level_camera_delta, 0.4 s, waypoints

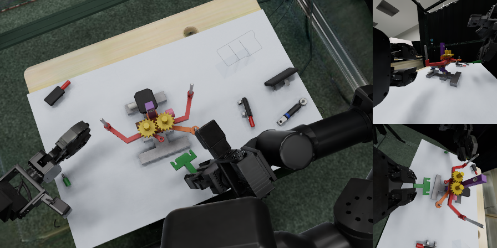R 33 944 140, -42 90 15, 75 24 62, 16. L -258 928 253, 64 16 75, -14 99 -9, 26. Camera 1046, 1 96 28, 100 -1 0

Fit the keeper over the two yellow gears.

R435510528527535486484 L500500500500500500501
